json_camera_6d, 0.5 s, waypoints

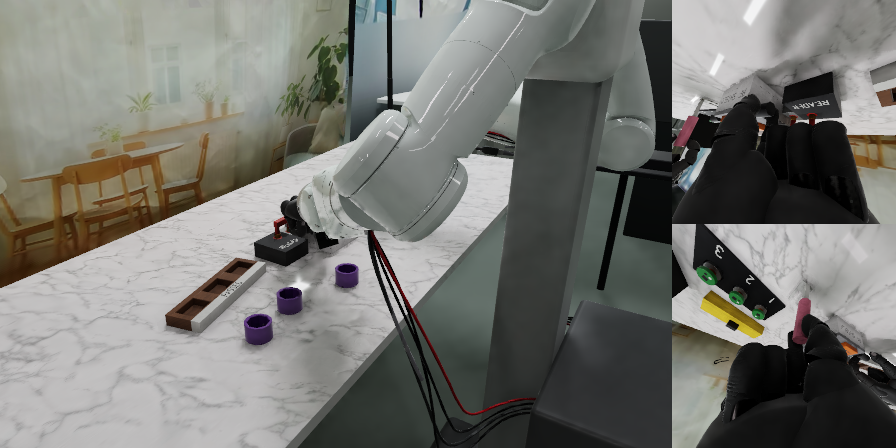R 116 -102 1228, -26 96 12, 83 28 -48, 16, tips 8 -122 197, 5 -152 195, -9 -122 125, 3 -126 100, 12 -121 79. L -31 17 1090, 38 50 78, -82 -21 53, 20, tips -18 127 217, -15 153 197, -22 125 120, -8 126 111, 4 126 102. Camera 496, -1 -92 -39
{"right": {"position": [0.116, -0.102, 1.228], "rotation": [0.495, 0.029, 0.868, 0.829, 0.283, -0.482], "gripper": 0.016, "thumb": [0.008, -0.122, 0.197], "index": [0.005, -0.152, 0.195], "middle": [-0.009, -0.122, 0.125], "ring": [0.003, -0.126, 0.100], "little": [0.012, -0.121, 0.079]}, "left": {"position": [-0.031, 0.017, 1.090], "rotation": [-0.431, 0.842, -0.325, -0.819, -0.213, 0.533], "gripper": 0.020, "thumb": [-0.018, 0.127, 0.217], "index": [-0.015, 0.153, 0.197], "middle": [-0.022, 0.125, 0.120], "ring": [-0.008, 0.126, 0.111], "little": [0.004, 0.126, 0.102]}}

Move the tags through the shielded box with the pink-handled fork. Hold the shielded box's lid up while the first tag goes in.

{"right": {"position": [0.110, -0.167, 1.280], "rotation": [0.453, 0.020, 0.891, 0.853, 0.281, -0.440], "gripper": 0.001, "thumb": [0.008, -0.122, 0.197], "index": [0.005, -0.152, 0.195], "middle": [-0.009, -0.122, 0.125], "ring": [0.003, -0.126, 0.100], "little": [0.012, -0.121, 0.079]}, "left": {"position": [-0.033, -0.002, 1.084], "rotation": [-0.432, 0.844, -0.317, -0.819, -0.220, 0.531], "gripper": 0.004, "thumb": [-0.015, 0.130, 0.215], "index": [-0.014, 0.150, 0.195], "middle": [-0.022, 0.125, 0.120], "ring": [-0.008, 0.126, 0.111], "little": [0.004, 0.126, 0.102]}}
